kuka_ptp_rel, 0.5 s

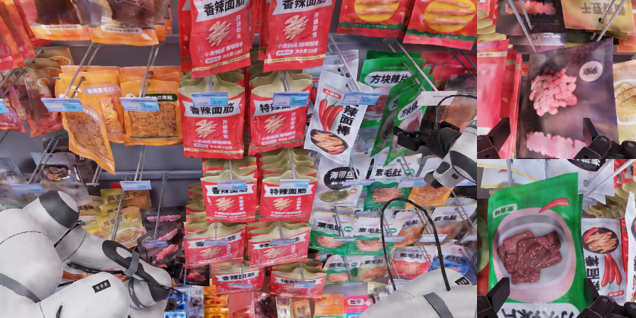R joints 28 -28 -56 -147 91 152 46, 529 -478 1369, 89 32 -33, -34 94 0, 88. L joints 35 94 -21 -112 -155 100 30, 503 245 760, 93 -3 -37, 2 100 -1, 88. Camera -274 17 2076, 70 -3 -72, -3 -100 1

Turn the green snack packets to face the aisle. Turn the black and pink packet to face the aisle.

R: PTP_REL {A1 3.11, A2 6.71, A3 3.28, A4 4.23, A5 23.99, A6 5.58, A7 -11.25}
L: PTP_REL {A1 0.00, A2 0.18, A3 -1.66, A4 4.90, A5 -0.14, A6 4.96, A7 -0.07}
